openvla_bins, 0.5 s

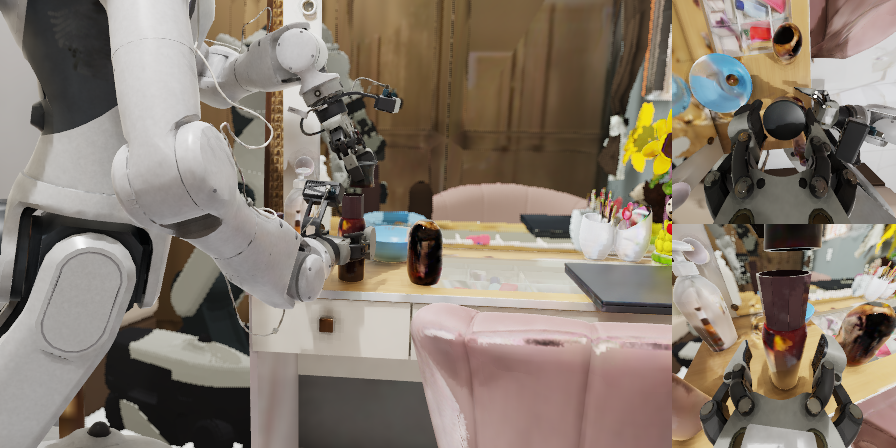R 29 24 1189, 42 -23 88, 91 10 -41, 89. L 46 -95 1180, 44 90 8, -21 19 -96, 51. Camera 345, 1 -98 -20

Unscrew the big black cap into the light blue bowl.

116 134 104 128 128 127 192 155 136 172 130 88 127 22
